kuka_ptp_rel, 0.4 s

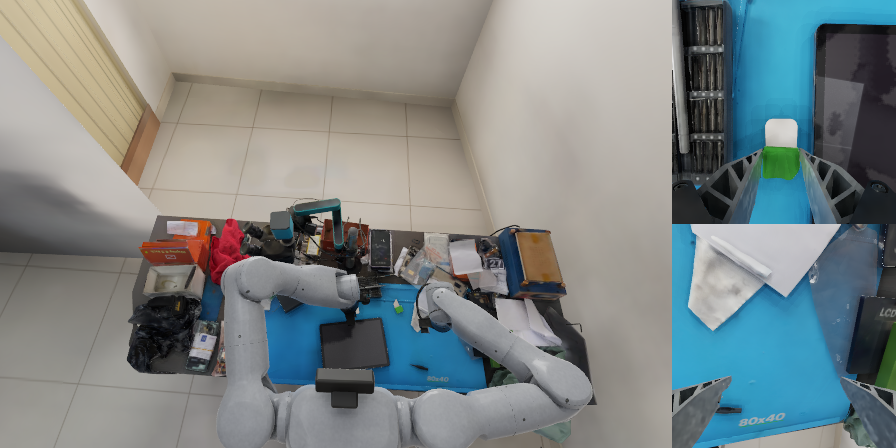R joints -8 -11 -13 -124 161 44 -89, 256 -331 102, -12 -27 -95, 5 -96 27, 82. L joints -13 -81 45 -99 -98 38 -1, 330 -24 40, 1 -14 -99, -99 -14 1, 28. Camera 25 17 1273, 47 1 -88, 3 -100 0

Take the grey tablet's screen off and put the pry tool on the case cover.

R: PTP_REL {A1 -0.06, A2 -6.42, A3 -2.49, A4 -0.40, A5 0.77, A6 -5.83, A7 2.63}
L: PTP_REL {A1 -0.01, A2 -0.05, A3 0.01, A4 0.09, A5 0.11, A6 -0.01, A7 0.00}
L: GRIP(0.5)
